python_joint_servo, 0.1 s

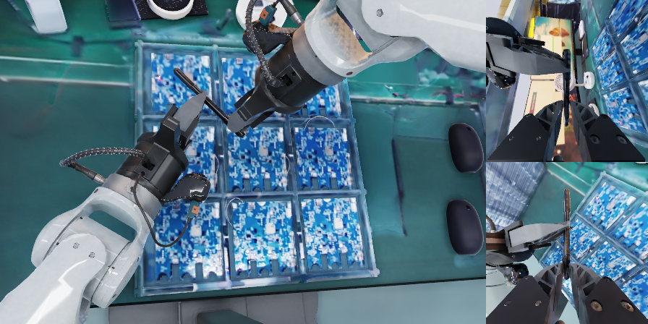R joints 28 -72 -31 -95 160 51 -16, 355 79 213, -15 40 -91, 60 -69 -40, 11. L joints 123 -36 -88 -132 49 0 -1, 397 133 202, 84 -53 -11, -10 5 -99, 10. Camera 158 199 717, 27 -22 -94, -6 -97 22
right.servo_j([0.491, -1.254, -0.546, -1.651, 2.791, 0.893, -0.280])
right.gripper.move(0.011)
left.servo_j([2.152, -0.626, -1.538, -2.301, 0.849, 0.006, -0.009])
left.gripper.move(0.010)

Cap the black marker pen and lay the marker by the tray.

right.servo_j([0.491, -1.253, -0.545, -1.652, 2.791, 0.883, -0.281])
right.gripper.move(0.000)
left.servo_j([2.165, -0.626, -1.528, -2.319, 0.856, 0.004, -0.005])
left.gripper.move(0.000)
